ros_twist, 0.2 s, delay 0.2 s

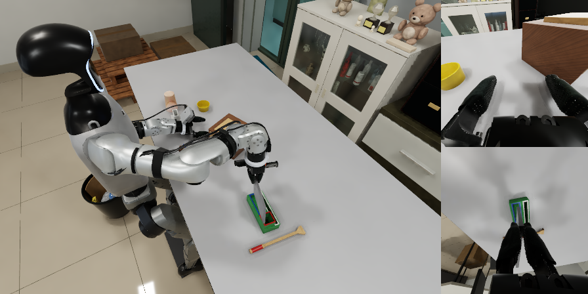R 344 -243 121, 5 -10 -99, 94 -32 8, 6. L 348 129 27, 95 -19 -24, -20 -98 -4, 78. Camera 63 -555 719, 31 59 -74, 89 -46 0

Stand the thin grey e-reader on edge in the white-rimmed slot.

right_twist: {linear: {x: -0.004, y: 0.001, z: 0.005}, angular: {x: 0.00, y: -0.01, z: -0.05}}
right_gripper: {position: 0.000}
left_twist: {linear: {x: 0.000, y: 0.000, z: 0.000}, angular: {x: 0.00, y: 0.00, z: 0.00}}
left_gripper: {position: 0.078}
